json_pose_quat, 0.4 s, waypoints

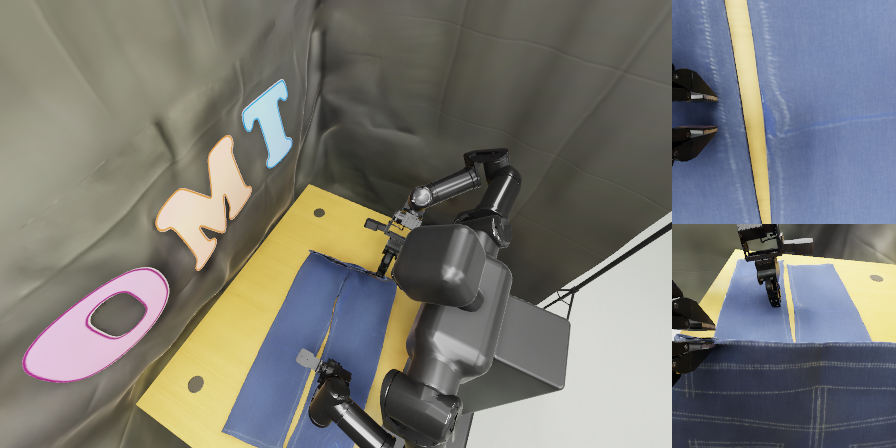R 224 -175 249, 7 66 -75, 9 -75 -66, 9. L 260 180 23, 24 -11 -96, 1 -99 12, 21. Camera 118 365 1309, 27 -50 -82, -88 -48 0
{"right": {"position": [0.224, -0.175, 0.249], "rotation": [0.353, -0.934, -0.028, -0.048], "gripper": 0.009}, "left": {"position": [0.260, 0.180, 0.023], "rotation": [0.057, 0.991, 0.011, 0.123], "gripper": 0.021}}

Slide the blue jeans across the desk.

{"right": {"position": [0.203, -0.116, 0.212], "rotation": [0.292, -0.954, -0.044, -0.048], "gripper": 0.000}, "left": {"position": [0.239, 0.183, 0.014], "rotation": [0.054, 0.993, 0.009, 0.107], "gripper": 0.020}}
